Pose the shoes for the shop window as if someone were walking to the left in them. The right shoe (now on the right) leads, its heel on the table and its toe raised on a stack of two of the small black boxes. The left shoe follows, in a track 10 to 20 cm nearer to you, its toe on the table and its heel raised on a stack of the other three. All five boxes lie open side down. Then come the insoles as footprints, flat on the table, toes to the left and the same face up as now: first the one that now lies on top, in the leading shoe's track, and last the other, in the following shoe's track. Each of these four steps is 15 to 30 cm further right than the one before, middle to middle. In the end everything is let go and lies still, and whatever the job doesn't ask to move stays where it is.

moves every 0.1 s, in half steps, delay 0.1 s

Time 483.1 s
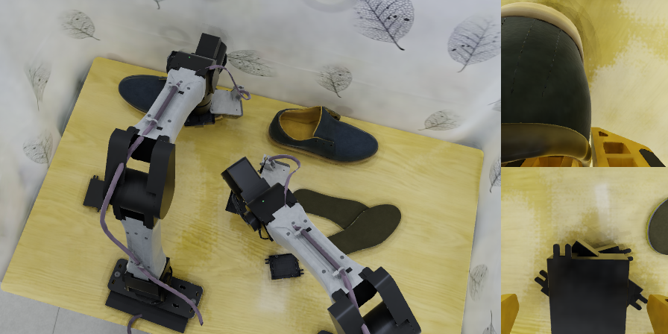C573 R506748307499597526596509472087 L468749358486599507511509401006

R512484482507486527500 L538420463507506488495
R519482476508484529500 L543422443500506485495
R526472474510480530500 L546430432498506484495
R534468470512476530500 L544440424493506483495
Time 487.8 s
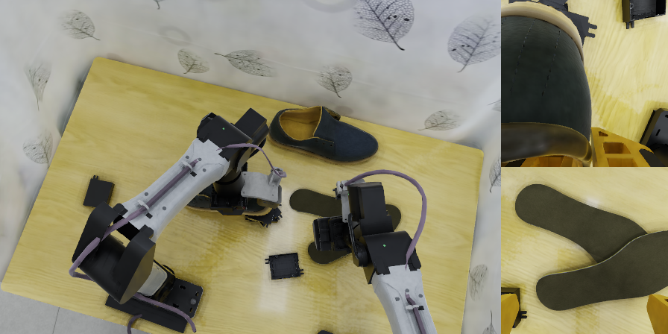C573 R548736293496594533599500513087 L492736302509596473495473404005

L498522501
L498518501
L500514500
L500512500
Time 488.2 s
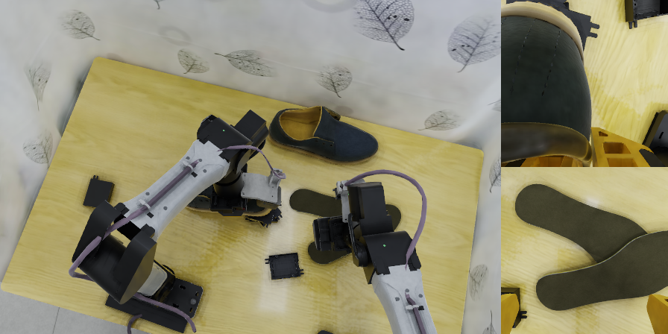C573 R548736293496594533599500513087 L492738302509596473495473404005

L498512501
L498512501
L498510501
L500508500
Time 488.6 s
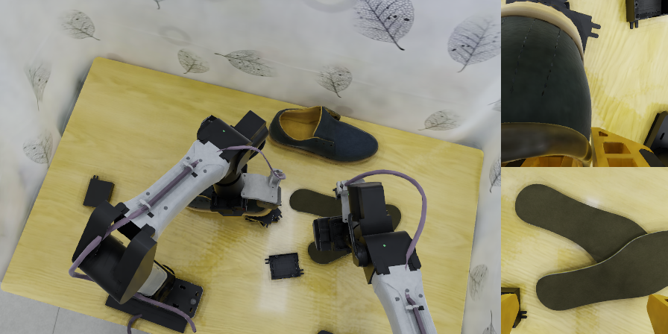C573 R548736293496594533599500513087 L492739302509596473495473404005

L500506500
hold
hold
hold
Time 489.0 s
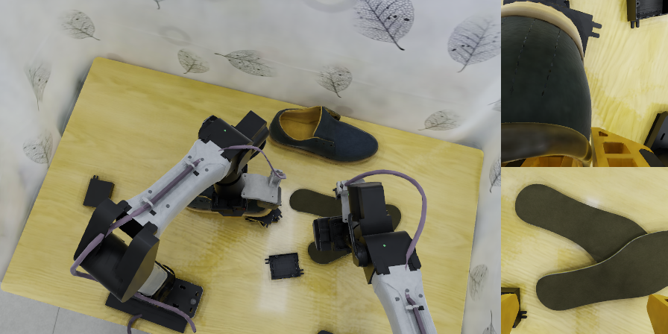C573 R548736293496594533599500513087 L492739302508596472495473404005

L500502500501502502531
L498502501501502502531
L498500501501500502520
hold
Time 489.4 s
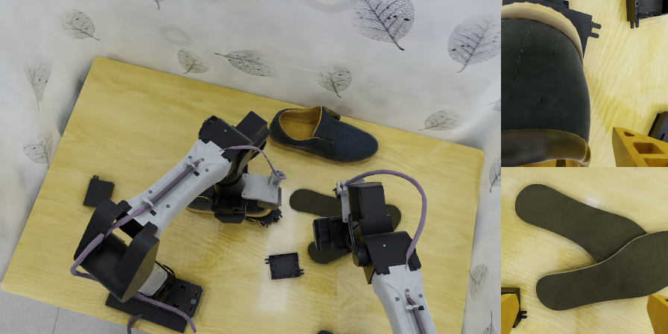C573 R548736293496594533599500513087 L492739302508596472495473404035

hold
hold
R477506483496500501500 L501486502507500494500
R453514465494500500500 L503470503513500488500
R447516462494500500500 L502462501515500488500
